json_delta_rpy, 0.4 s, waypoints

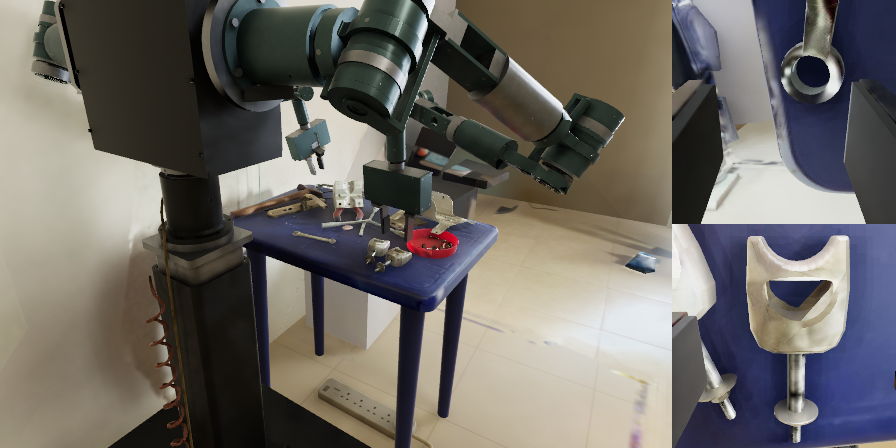R 370 -230 84, 11 -1 -99, -12 -99 0, 56. L 712 272 74, 28 -8 -96, -95 16 -29, 34. Camera -451 -650 488, 75 54 -39, 58 -81 0

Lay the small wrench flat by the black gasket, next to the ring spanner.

{"right": {"position": {"x": 0.2, "y": 0.1, "z": 0.0}}, "left": {"position": {"x": -45.3, "y": -127.9, "z": 54.9}, "rotation": {"roll": -5.5, "pitch": 1.3, "yaw": 7.8}, "grip": 0.42}}
